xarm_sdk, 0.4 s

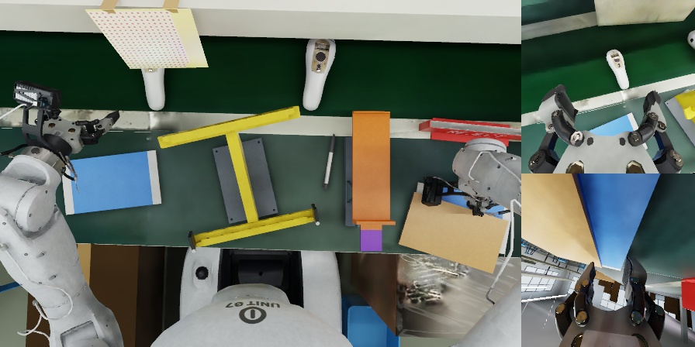R 252 -555 23, -33 -44 -84, 94 -24 -24, 51. L 459 350 214, 80 -21 -56, -25 -97 1, 120. Camera 298 -12 962, 3 1 -100, 0 -100 -1
right.set_servo_cartesian([252.0, -555.4, 23.5, -163.8, 29.2, 83.7])
right.set_gripper_position(360)
left.set_servo_cartesian([458.7, 350.4, 213.7, 179.4, -55.7, -13.8])
left.set_gripper_position(850)

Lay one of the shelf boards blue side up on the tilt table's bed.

right.set_servo_cartesian([207.3, -552.6, 22.6, -162.8, 28.8, 80.8])
right.set_gripper_position(356)
